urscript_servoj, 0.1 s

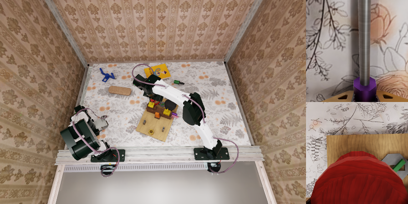R joints 51 130 123 -75 22 71, 347 19 125, 37 -15 -92, -38 -93 0, 67. L joints 33 77 33 -46 -3 90, 141 410 15, -5 5 -100, -84 -54 2, 13. Camera -169 16 958, 49 2 -87, -1 -100 -3
servoj([0.8871, 2.2722, 2.1488, -1.3143, 0.3920, 1.2470]) # right
rq_move(70) # right
servoj([0.5736, 1.3430, 0.5727, -0.8107, -0.0577, 1.5713]) # left
rq_move(218) # left

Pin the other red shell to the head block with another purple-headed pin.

rq_move(181) # right
servoj([0.5265, 1.3176, 0.6615, -0.9240, -0.0588, 1.4799]) # left
rq_move(255) # left
